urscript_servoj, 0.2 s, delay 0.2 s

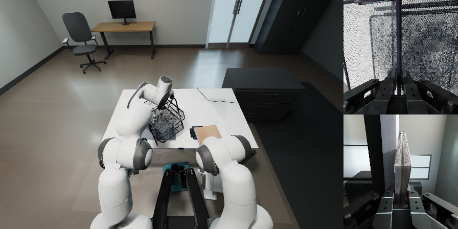R joints 22 32 -6 -161 -154 80 53, 476 -246 8, 99 -16 1, -1 1 100, 15. L joints -4 28 -12 -79 24 116 -17, 739 139 241, 25 23 -94, -73 -59 -34, 8. Camera -43 19 1003, 68 2 -73, 0 -100 -3
servoj([0.3830, 0.5532, -0.1075, -2.8057, -2.6811, 1.3903, 0.9252]) # right
rq_move(210) # right
servoj([-0.0690, 0.4924, -0.2016, -1.3852, 0.4271, 2.0272, -0.3016]) # left
rq_move(230) # left

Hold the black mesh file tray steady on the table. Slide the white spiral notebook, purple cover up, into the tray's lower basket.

servoj([0.5197, 0.1996, 0.0002, -2.8997, -2.3218, 1.5772, 0.4345]) # right
rq_move(255) # right
servoj([-0.0528, 0.4542, -0.2139, -1.3734, 0.4076, 2.0102, -0.2485]) # left
rq_move(255) # left
